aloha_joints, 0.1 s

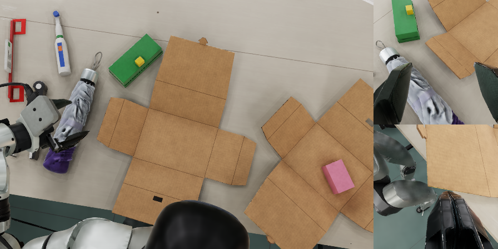R joints 64 -48 -50 -31 35 -5 73, 76 -224 92, 35 62 -70, 87 -49 0, 0. L joints 34 60 61 -19 -38 35 -70, 187 288 126, 64 -50 -58, -62 -78 0, 65. Camera 77 26 922, 21 7 -98, 33 -95 0
[0.600, 1.044, 1.057, -0.333, -0.660, 0.608, -1.229, 0.79, 1.110, -0.830, -0.874, -0.548, 0.615, -0.091, 1.282, 0.00]

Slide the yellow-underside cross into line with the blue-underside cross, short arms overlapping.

[0.600, 1.044, 1.057, -0.333, -0.660, 0.608, -1.229, 0.80, 1.027, -0.816, -0.722, -0.503, 0.499, -0.123, 1.226, 0.00]
